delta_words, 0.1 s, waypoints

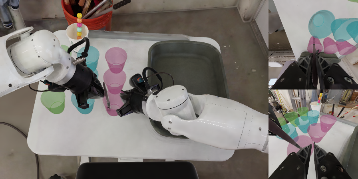R -15 789 439, -51 67 54, 76 7 64, 3. L -67 722 406, 52 85 10, -13 -3 99, 12. Camera 858, 2 87 50, 100 -3 0

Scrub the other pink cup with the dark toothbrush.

R right 0 tipaway 0 close 3 L right 1 up 1 away 7 tipaway 5 close 12
